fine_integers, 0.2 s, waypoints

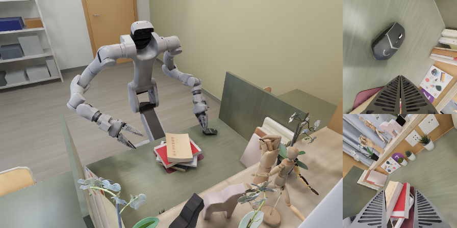R 261 -232 192, 68 61 -40, 14 -65 -75, 73. L 239 247 82, 70 -16 -70, 69 42 59, 0. Base. Camera 1090 -469 948, -73 39 -56, 47 88 0
26065,-23200,19225,-20969,2410,-9122,7332,23908,24683,8181,13353,19587,3621,0,0,0,0

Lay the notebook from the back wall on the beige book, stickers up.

26053,-23179,19300,-20861,2343,-9114,7529,28510,22806,8431,15194,18269,4955,1779,-1,3,-2
